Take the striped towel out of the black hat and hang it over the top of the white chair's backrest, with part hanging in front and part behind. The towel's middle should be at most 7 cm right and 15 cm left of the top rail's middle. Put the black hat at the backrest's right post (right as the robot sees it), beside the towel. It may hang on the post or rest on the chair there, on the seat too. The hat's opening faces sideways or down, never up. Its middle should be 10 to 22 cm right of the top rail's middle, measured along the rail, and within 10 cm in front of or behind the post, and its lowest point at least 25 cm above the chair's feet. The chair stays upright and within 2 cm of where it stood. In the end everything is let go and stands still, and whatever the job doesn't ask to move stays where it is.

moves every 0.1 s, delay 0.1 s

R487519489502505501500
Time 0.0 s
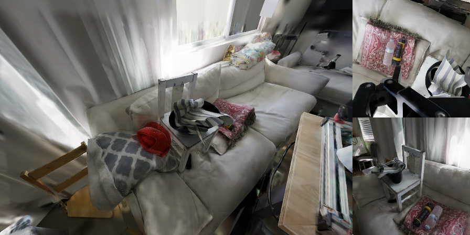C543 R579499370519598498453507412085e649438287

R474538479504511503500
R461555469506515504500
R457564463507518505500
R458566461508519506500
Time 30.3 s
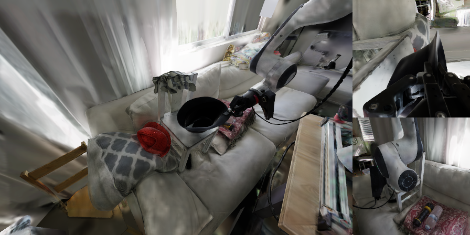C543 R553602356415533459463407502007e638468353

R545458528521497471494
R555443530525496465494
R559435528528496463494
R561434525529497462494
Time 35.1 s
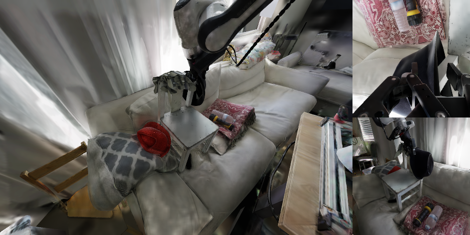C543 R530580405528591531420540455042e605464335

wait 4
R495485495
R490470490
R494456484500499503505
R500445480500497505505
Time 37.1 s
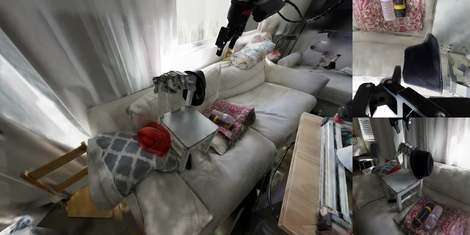C543 R550544393491596526426511433085e634439298

R503502498
R503499499
R502497500
R502497500
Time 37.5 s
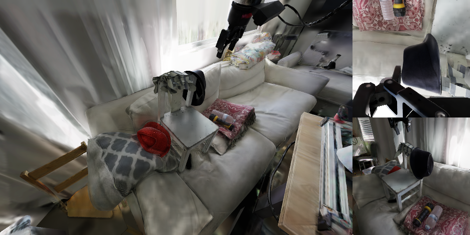C543 R550545393490596527427511433085e634438298

R501498500
hold
hold
hold
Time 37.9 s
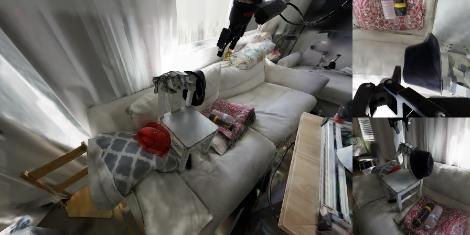C543 R551544393490596528426512433085e634438296

hold
hold
hold
hold
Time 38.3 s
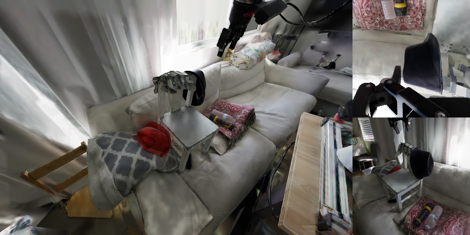C543 R551544393490596528427512433085e634438296

hold
hold
hold
hold
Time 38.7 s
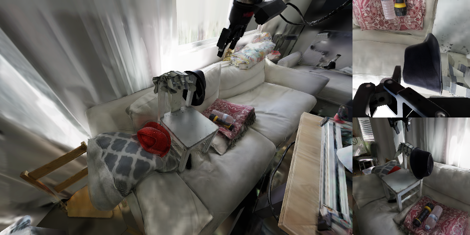C543 R551544393490596528427512433085e634438296

hold
hold
hold
hold
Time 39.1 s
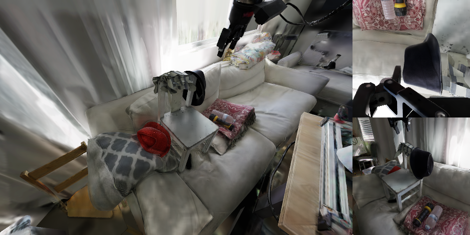C543 R551544393490596528427512433085e634438296

done
